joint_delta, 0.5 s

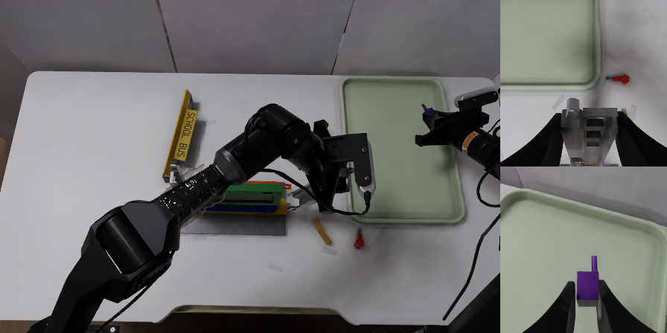R joints -26 123 -70 -84 -36 51, 501 -405 86, 75 29 -59, 36 -93 0, 14. L joints -49 129 -124 -22 64 45, 301 -164 206, -1 -55 -84, -100 -1 1, 36. Camera 32 2 929, 37 0 -93, 2 -100 1

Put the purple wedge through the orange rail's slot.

R510445503649645571486 L500500500500500500464
